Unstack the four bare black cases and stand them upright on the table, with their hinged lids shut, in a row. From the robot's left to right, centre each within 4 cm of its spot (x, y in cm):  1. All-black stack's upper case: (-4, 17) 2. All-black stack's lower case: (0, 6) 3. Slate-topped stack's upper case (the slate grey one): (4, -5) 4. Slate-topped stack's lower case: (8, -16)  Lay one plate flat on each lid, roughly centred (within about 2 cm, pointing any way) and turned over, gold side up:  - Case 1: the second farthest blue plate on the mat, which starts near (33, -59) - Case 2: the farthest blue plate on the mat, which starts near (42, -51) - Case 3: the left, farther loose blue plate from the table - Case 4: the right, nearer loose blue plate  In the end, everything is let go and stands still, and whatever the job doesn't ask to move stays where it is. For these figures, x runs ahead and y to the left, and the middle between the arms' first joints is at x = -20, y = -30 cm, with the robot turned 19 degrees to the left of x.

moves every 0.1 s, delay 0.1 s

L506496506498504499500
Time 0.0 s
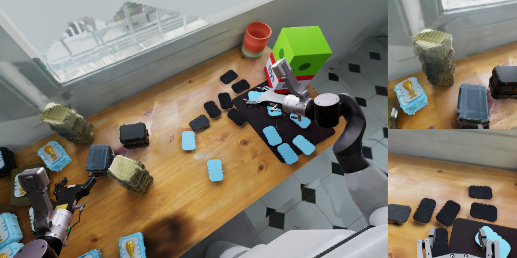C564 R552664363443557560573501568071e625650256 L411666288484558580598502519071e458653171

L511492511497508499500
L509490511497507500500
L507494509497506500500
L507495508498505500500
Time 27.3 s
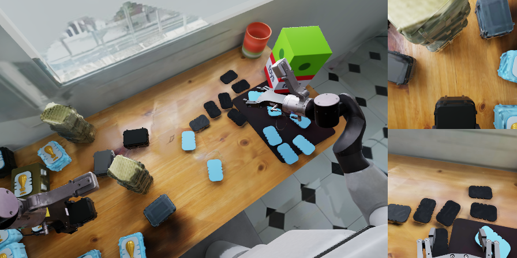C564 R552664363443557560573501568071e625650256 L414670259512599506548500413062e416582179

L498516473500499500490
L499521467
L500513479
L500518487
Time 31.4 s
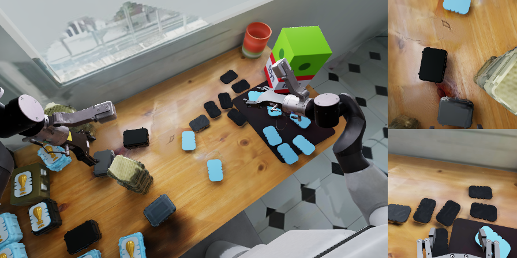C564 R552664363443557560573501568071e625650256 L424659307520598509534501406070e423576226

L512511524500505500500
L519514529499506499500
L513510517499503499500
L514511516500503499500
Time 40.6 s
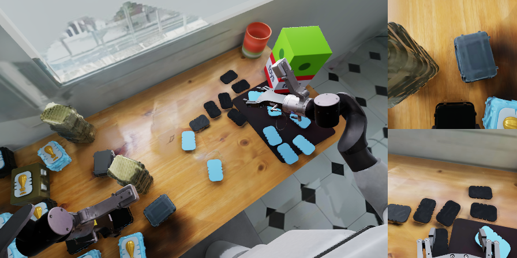C564 R552664363443557560573501568071e631645258 L439684259522597513550501413062e416587178

L501504499499500500510
L501500500500500500508
hold
hold
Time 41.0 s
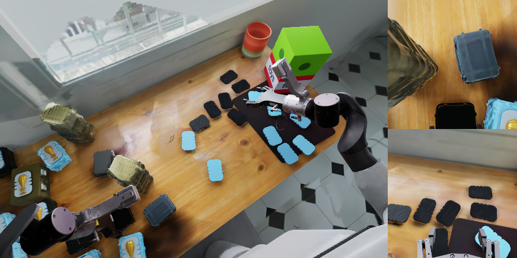C564 R552664363443557560573501568071e631645258 L440685259522597513550500413070e416587179

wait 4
L498490501500497500500
L496479503500494500500
Re506495502 L490473512500488499500
Re506494502 L484472518501484499500
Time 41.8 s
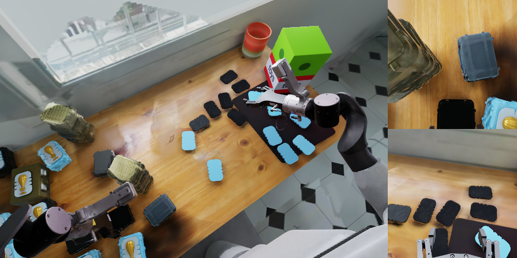C564 R552664363443556560573502568071e631645258 L438679260522597514558499419070e416587177

L487483513501490500500
R510505497498504499500 L486485514500490500500
R521508495497507498500 L481482518499485499500
R516506495497505499500 L484485518501489500500
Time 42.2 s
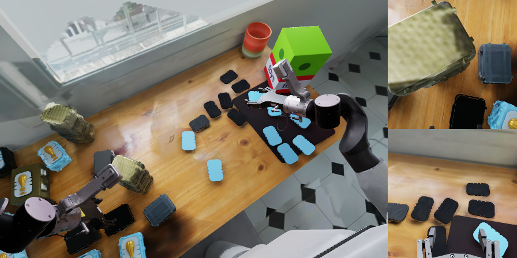C564 R556666362447559561576502565071e632645256 L432671266520596517573498431070e416585178

R520505493496509498500 L484487518501489501500
R528505491494514497500 L480486521500486500500
R521503492495510498500e499502488 L482488519500489500500
R518501491496510498500e497503490 L482492521500489500500e498502515
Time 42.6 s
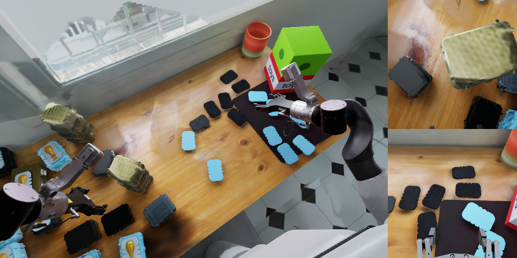C564 R565669359458565563585504553071e629648251 L425666273516596521583498444070e415584183

R523502489495514496500 L479493525499485500500e497503521
R514500490496510498500 L484495520499489500500
R511501494495511499500e496503500 L486498521499489500500
R517506495493516498500e504497506 L484500527499483500500
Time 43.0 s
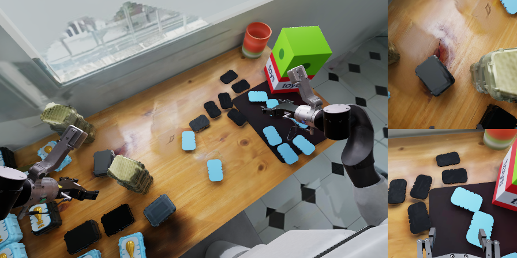C564 R571670355470571564592503539071e626650248 L419664280513597522591497458070e415585189

R520513497492517495500 L488502530500482501500
R519516499492517495500 L495505528500482501500
R513518502493515497500 L502509525499482500500
R508518505494513498500e488506512 L506510523499483500500e502508523
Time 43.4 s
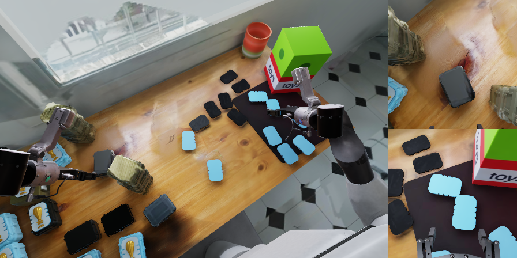C564 R581677354493580560599500513071e623652251 L414666293504597524599499488070e414588199

R503511504496507500500e503497512 L506507514500491500500
R501502502 L504506511500493501500
L505506511500490501500
Re517488506 L508507511500491500500e502493514
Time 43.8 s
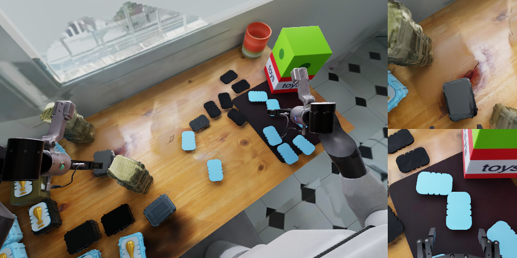C564 R582680355496582557600500507071e622652254 L416668297500597524600499502070e415590204

Re523484508 L506506510500493500500e503487513
R503500500 L501504507500494502500
L502503506500494501500
Re516486507 L504504505500495500500
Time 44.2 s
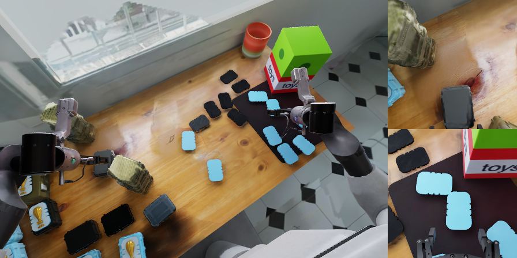C564 R582680355496582557600500507071e628648256 L418671300497597524599500513070e416588208

Re521482510 L504504506500495500500
L503505505500495500500e503491509
L502504503500497500500e502490508
Re509491505
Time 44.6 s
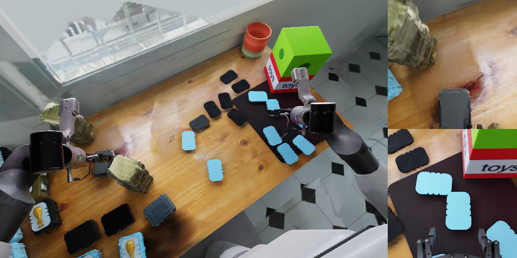C564 R582680355496582557600500506071e633644258 L420673302496597524598499520070e416587211

Re509491505
L501500502
L501500502
hold
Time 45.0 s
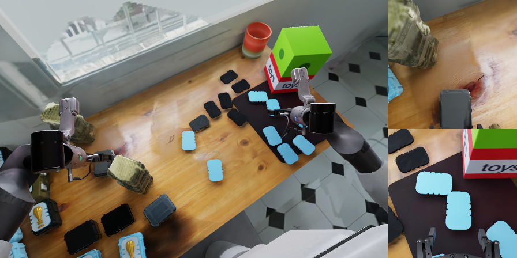C564 R582680355496582557600500507071e635642259 L420673302495597524598500521070e417586212

hold
R501508505 L500508503
R502515510 L500517504
R505519512500499499500 L501523503
R504519513e506492509 L501524503
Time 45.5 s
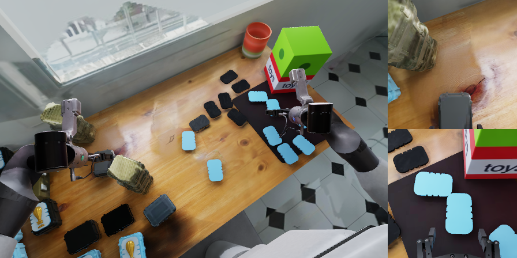C564 R582685358495582557600500508071e635641260 L420678304495597524598499521070e417587213

R504516511e505493509 L500520503
R503512509 L499516502
R501508507 L499511502
R500506505 L500509501
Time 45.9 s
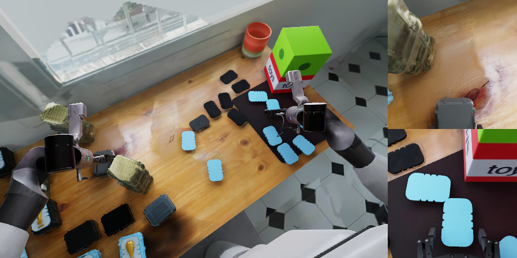C564 R582690361495582557600500508071e636640262 L419684305495597524598499521070e418590216

R500503504 L500505501e502496505
R501501503 L500503500e502494505
R501500502500500500460 L499500501500500501469
R501500501500500500460 L499500500500500501469
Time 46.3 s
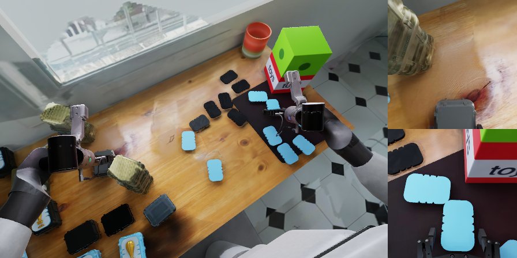C564 R582691362495582557600500508058e636640263 L420686305495597524598500521062e418589217

R501499501500500500470 L500500500500500500478
R501499501500500500479 L500500500500500500478
R501499501500500500479 L500500500500500500478
R501500501500500500479
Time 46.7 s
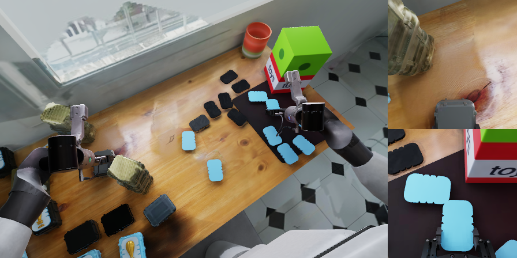C564 R582691362495582557600500509049e636640263 L420686305495597524598500521062e418589218

hold
R502499501
R502493501 L500494500
R501486500 L500489500
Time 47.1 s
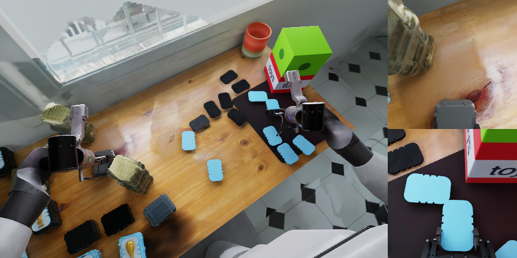C564 R582691362495582557600500509049e636640263 L420686305495597524598500521062e418589217

R501479497 L499482500
R501475494 L500479499
R501484497 L500485500
R501494500 L500494500
